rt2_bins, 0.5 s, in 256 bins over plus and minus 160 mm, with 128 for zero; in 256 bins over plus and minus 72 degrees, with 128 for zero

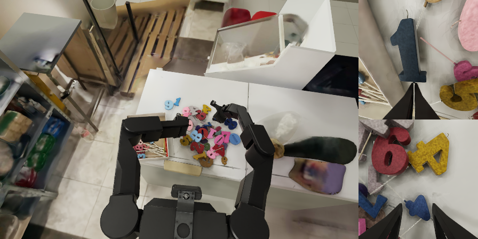R 628 -171 30, 22 37 -90, 85 -52 0, 43. L 468 79 36, -13 23 -96, 0 -97 -23, 1. Camera 6 22 1140, 46 3 -89, 8 -100 1

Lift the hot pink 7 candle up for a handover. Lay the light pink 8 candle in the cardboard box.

0 114 121 162 125 129 137 47 128 128 131 128 128 128 216
